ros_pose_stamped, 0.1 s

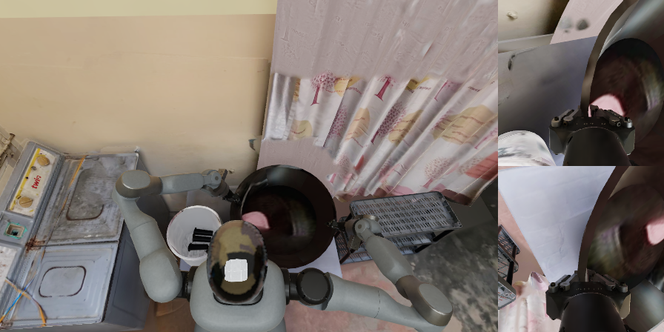R 378 -425 240, 42 32 -85, 15 90 41, 13. L 478 17 240, 5 -45 -89, -29 -86 42, 12. Camera -176 -17 1560, 56 0 -83, 2 -100 2
right_pose: {position: {x: 0.3782, y: -0.4245, z: 0.2403}, orientation: {x: 0.118, y: 0.954, z: 0.192, w: 0.198}}
right_gripper: {position: 0.0126}
left_pose: {position: {x: 0.4783, y: 0.0172, z: 0.2403}, orientation: {x: 0.963, y: -0.135, z: 0.060, w: 0.227}}
left_gripper: {position: 0.0120}

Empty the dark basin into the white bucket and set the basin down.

right_pose: {position: {x: 0.3686, y: -0.4265, z: 0.2246}, orientation: {x: 0.126, y: 0.955, z: 0.194, w: 0.186}}
right_gripper: {position: 0.0000}
left_pose: {position: {x: 0.4732, y: 0.0140, z: 0.2248}, orientation: {x: 0.963, y: -0.141, z: 0.046, w: 0.224}}
left_gripper: {position: 0.0000}
